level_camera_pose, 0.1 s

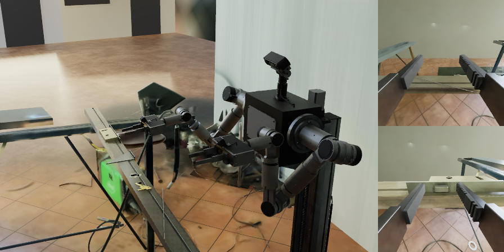R -296 731 1926, -92 11 -38, -38 1 92, 44. L 23 592 1311, -92 7 -38, -38 1 92, 54. Base. Head -8 36. Camera 1840, 0 34 94, 100 0 0
R426683732408511462462501592044 L506648578408507462462501592054 B500500500 E500500

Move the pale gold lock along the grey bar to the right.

R434677735408511462462501592044
